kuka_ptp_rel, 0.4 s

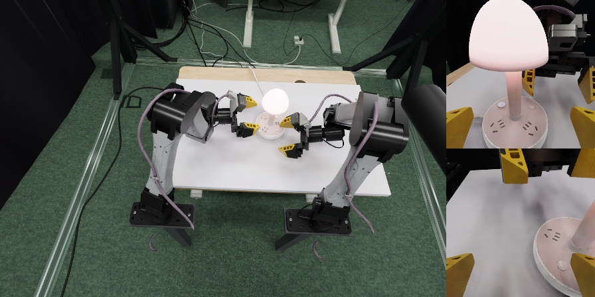R joints -11 109 51 -46 -67 -104, 280 -145 62, 8 93 -37, 100 -9 -1, 94. L joints -22 125 46 78 62 0, 341 -46 102, 10 -99 -1, -99 -10 2, 93. Camera -190 47 824, 48 2 -88, 4 -100 0

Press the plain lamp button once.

R: PTP_REL {A1 1.67, A2 0.70, A3 0.01, A4 1.78, A5 -0.23, A6 1.19}
R: GRIP(94.0)
L: GRIP(93.9)
